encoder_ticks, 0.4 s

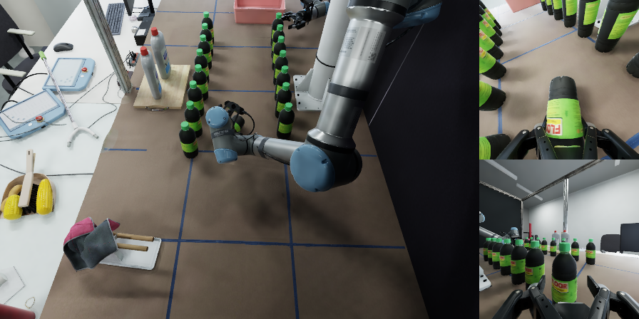R joints -40 -115 90 -27 -25 88, 165 -449 119, 85 52 -4, 52 -85 0, 88. L joints -44 -107 -76 -158 -138 41, 446 304 26, -10 -51 -85, -88 45 -16, 66. Camera 381 1143 993, 2 -58 -81, -100 -2 0
1588,736,3072,1740,1760,3050,88,1544,832,1186,249,483,2520,66

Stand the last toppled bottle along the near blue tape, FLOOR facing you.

1588,736,3072,1740,1760,3050,88,1525,1004,998,162,558,2772,26
